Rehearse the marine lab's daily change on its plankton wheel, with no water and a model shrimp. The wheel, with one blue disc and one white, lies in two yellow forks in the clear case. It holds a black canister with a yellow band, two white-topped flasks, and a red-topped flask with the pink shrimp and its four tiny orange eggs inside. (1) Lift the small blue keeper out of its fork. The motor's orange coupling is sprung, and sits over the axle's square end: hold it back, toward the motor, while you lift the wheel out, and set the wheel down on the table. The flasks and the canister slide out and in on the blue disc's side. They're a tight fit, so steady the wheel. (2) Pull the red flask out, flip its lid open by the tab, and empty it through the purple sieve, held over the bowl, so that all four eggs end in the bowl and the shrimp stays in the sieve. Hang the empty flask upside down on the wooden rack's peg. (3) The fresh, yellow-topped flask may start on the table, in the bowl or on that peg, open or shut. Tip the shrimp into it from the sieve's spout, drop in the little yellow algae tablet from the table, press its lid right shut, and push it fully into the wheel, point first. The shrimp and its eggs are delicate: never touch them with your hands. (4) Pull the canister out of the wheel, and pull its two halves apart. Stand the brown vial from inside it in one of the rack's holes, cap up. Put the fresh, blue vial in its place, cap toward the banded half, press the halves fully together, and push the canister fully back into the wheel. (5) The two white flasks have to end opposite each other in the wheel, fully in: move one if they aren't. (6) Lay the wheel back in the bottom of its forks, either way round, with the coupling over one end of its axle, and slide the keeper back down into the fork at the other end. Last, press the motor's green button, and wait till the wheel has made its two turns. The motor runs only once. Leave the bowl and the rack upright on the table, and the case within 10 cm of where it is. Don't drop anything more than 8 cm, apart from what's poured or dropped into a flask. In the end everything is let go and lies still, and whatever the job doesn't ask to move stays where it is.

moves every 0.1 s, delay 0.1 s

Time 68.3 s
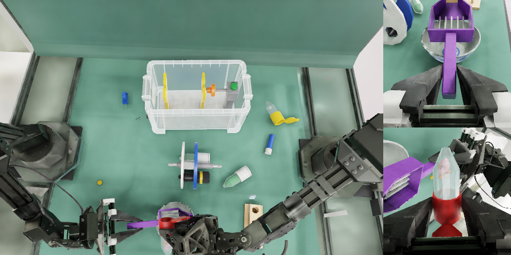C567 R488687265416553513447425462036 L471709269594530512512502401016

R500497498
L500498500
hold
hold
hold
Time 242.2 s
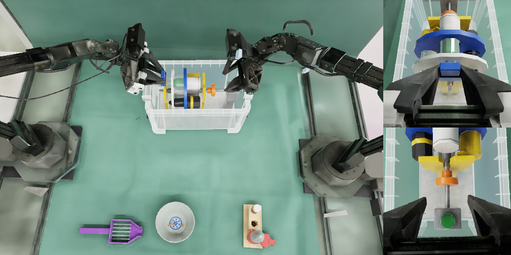C567 R529683371443582499497500600056 L485676369582557500500499400023

L500505499
L500503500
hold
hold
hold
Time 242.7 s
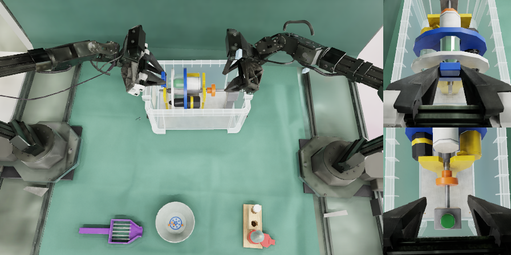C567 R529683371443582499497500600056 L485677369582557500500499400023

hold
L500503500
L500506500
L500507500
L501507499
L500508500
L500507500
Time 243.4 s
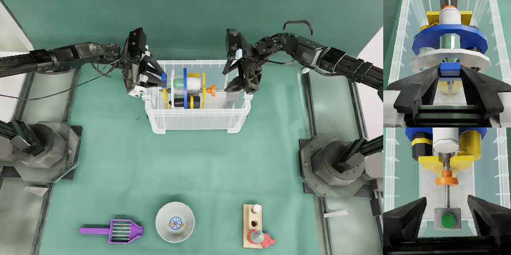C567 R529683371443582499497500600056 L485680369582557500500500400023

L500508500
L500509500
L499508499
L500507500
L500508500
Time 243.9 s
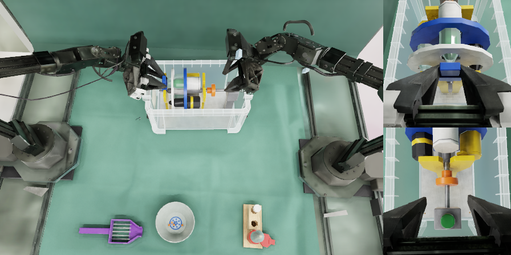C567 R529683371443582499497500600056 L485683369583556500500500400023

L499510500
L500500500500500500490
hold
hold
hold
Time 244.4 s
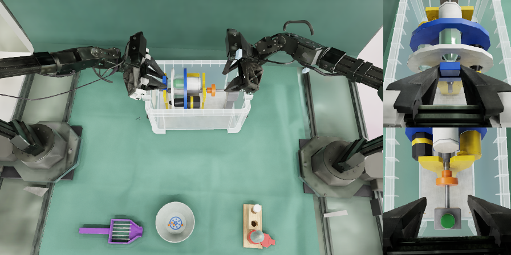C567 R529683371443582499497500600056 L486683369583555500500500400023

R504499500500501493481 L500501500500500500524
R510496500501501486481 L500501500500500500524
R513496500501500481470 L491495499500500500520
R513498498501499479480 L482489499
R514499499501499479471 L474481499
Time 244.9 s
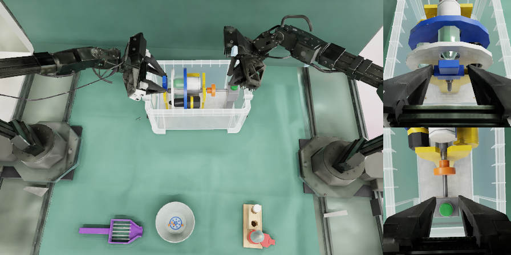C567 R534680372459591500500500600020 L484682368583556499499500400045

R513498499501499480480 L470478502
R508500500501500487493 L473481501
R503502499501499493500 L477483501
R500502499 L482487501
R499502499 L485489501
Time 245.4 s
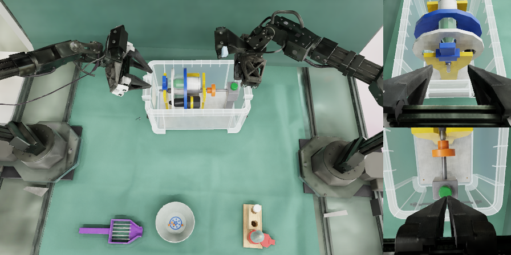C567 R537679372475597501499499600000 L473675368583556499499500400045

R499503499 L490493502
R499503498 L494496502
R499502499 L497497502
L498498503
L498498502
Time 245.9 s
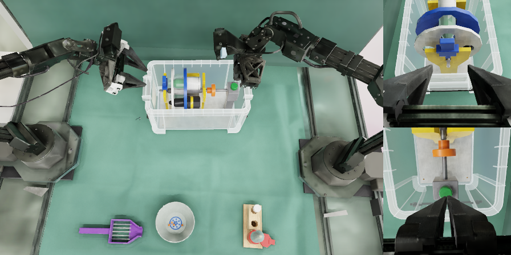C567 R537680372476597501499499600000 L471674368583556499499501400045

L498498502
L499498502
L499499502
hold
hold
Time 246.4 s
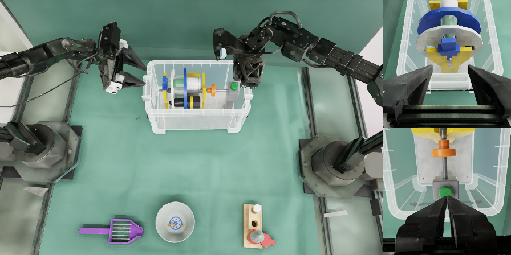C567 R537680372476597501499499600000 L471674369583556500500500400045

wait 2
R500508499
R500516499
R501521498
R502522498
R501520497
R501517497
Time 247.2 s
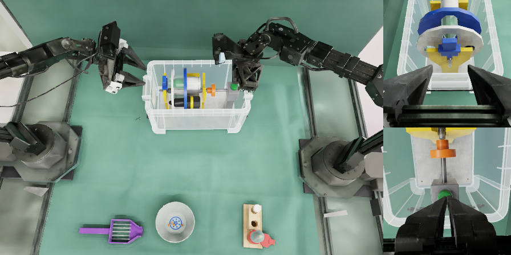C567 R536686372475597501500498600000 L471673369583556500500500400045

R502516497
R502516497
R502513497
R502508497
R503508497
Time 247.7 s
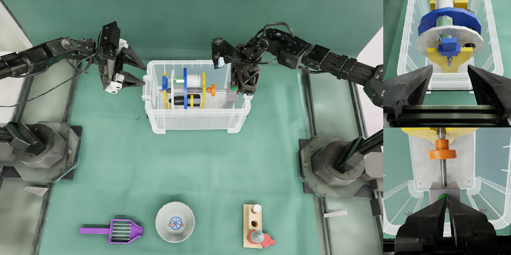C567 R536689372475597502500498600000 L471673369583556500500500400045

R503508497
R502494497
R503481497
R504470498499499499515
R505464500500500500515
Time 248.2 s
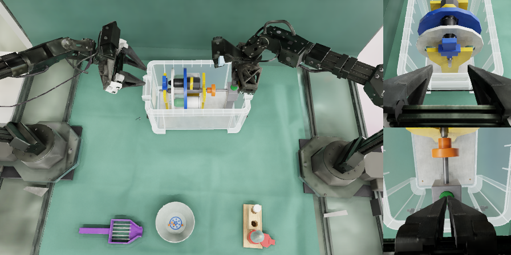C567 R537685371477597500499500600003 L471673369583556500500500400045

R507462501500500501531
R509464501501500501521
R509470502501501501522
R508474502501501502512
R506483503501501502507
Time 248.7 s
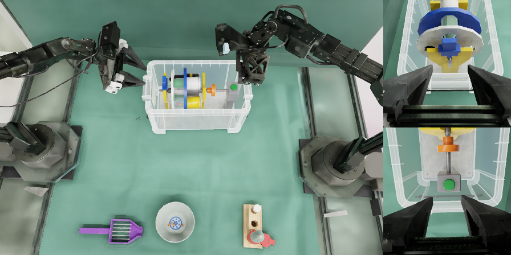C567 R539673370477597499498501600044 L471673369583556500500500400045

R503489503
R503494502
R502495501
R502495502
R502495501
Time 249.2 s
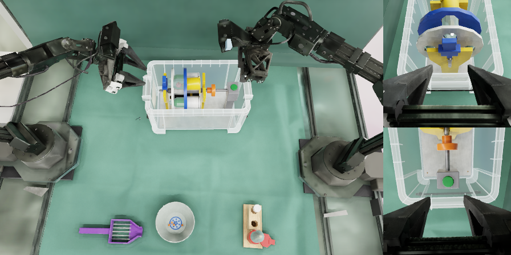C567 R539671371477597500499500600045 L471673369583556500500500400045

R501496501
R501498501
hold
hold
hold
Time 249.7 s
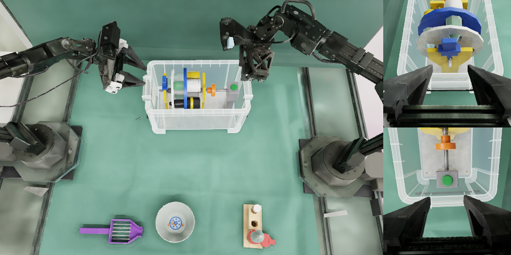C567 R540670371476597500499500600045 L471673369583556500500500400045

hold
hold
hold
hold
hold
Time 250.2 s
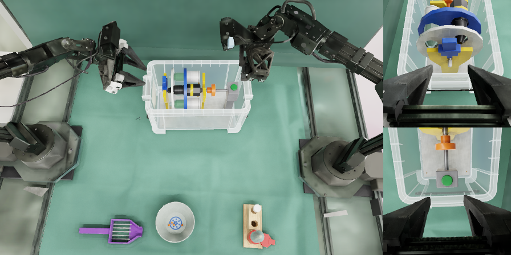C567 R540670371476597500499500600045 L471673369583556500500500400045

hold
hold
hold
hold
hold
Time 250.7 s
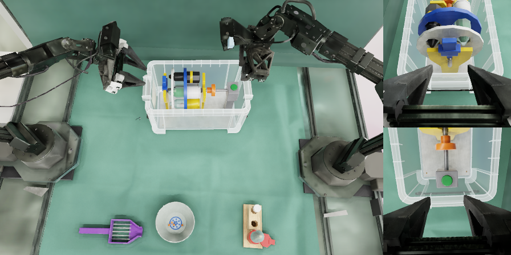C567 R540670371476597500499500600045 L471673369583556500500500400045

hold
hold
hold
hold
hold
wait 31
done
